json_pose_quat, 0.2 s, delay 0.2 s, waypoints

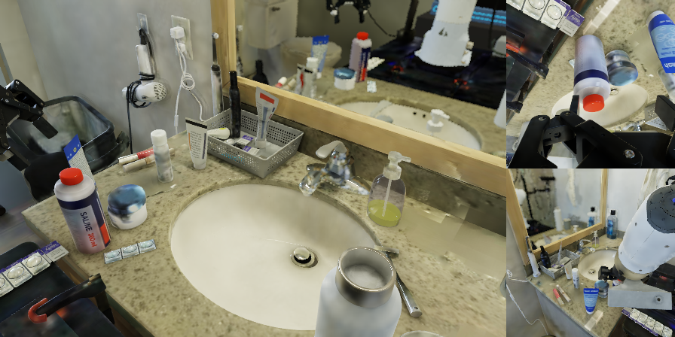R 258 253 179, 34 -41 -85, 81 59 4, 87. Camera 63 -366 523, 63 53 -57, 64 -76 0
{"arm": {"position": [0.258, 0.253, 0.179], "rotation": [0.254, 0.441, 0.854, -0.107], "gripper": 0.087}}

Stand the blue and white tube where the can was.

{"arm": {"position": [0.295, 0.346, 0.194], "rotation": [0.243, 0.438, 0.857, -0.125]}}
